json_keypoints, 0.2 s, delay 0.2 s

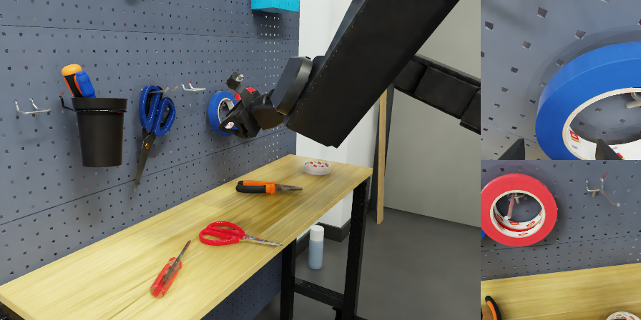R 448 -237 260, 93 -2 -36, -2 -100 0, 99. L 589 -37 182, 94 8 -33, 24 -85 47, 42. Camera -44 625 348, 64 -72 -28, -75 -67 0
{"right": {"points": [336.0, -234.7, 302.7, 449.5, -177.5, 260.1, 446.7, -296.8, 259.7]}, "left": {"points": [476.0, -46.9, 221.4, 596.3, -63.6, 196.3, 581.5, -10.5, 167.2]}}

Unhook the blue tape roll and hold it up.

{"left": {"points": [490.8, -41.6, 215.9, 611.2, -57.8, 191.0, 596.3, -4.0, 162.8]}}
